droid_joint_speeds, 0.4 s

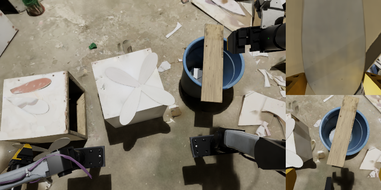R joints -12 77 98 -83 -6 -11, 276 -320 685, 47 1 -88, 2 -100 0, 93. L joints 105 163 81 -44 67 -93, 73 591 226, 95 2 -31, -22 74 -63, 64. Camera -3 15 1169, 29 -2 -96, -10 -100 -1

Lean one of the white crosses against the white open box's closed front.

[0.00, 0.00, 0.00, 0.00, 0.00, 0.00, 0.00, 0.00, -0.01, -0.02, -0.04, 0.06, -0.02, 0.39]
